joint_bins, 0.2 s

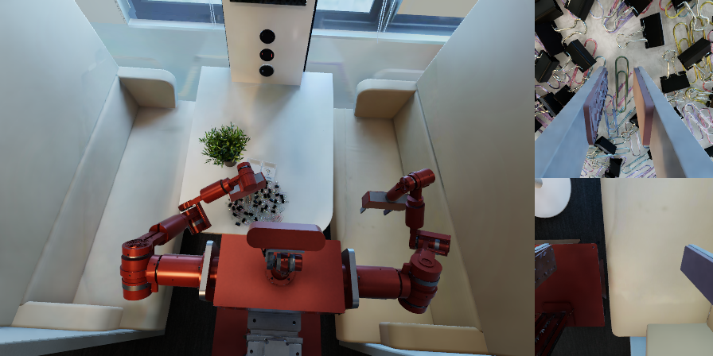R joints 141 -57 -100 -101 50 140 25, 331 -419 90, 4 0 -100, -2 -100 0, 94. L joints -126 -100 150 -89 -28 113 -98, 384 130 18, 0 -1 -100, 49 -87 1, 19. Camera -105 40 1201, 46 0 -89, 5 -100 2

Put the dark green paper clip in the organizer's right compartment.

128 128 128 128 128 128 128 255 128 128 128 129 128 127 128 49
